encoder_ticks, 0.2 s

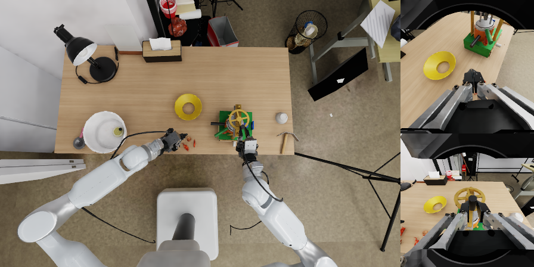R joints 8 15 -33 118 104 -25 43, 609 -303 259, 90 4 -44, 5 -100 -1, 19. L joints -44 -52 84 -94 -96 26 6, 593 -42 157, 39 -63 -67, -85 -52 -1, 3. Camera 474 -110 1127, 13 0 -99, -2 -100 0
2134,2222,1668,3393,3234,1764,2537,19,1550,1455,3009,979,953,2345,2118,3

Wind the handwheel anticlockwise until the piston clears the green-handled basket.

2134,2214,1669,3356,3219,1755,2497,0,1563,1416,2990,971,918,2338,2058,3
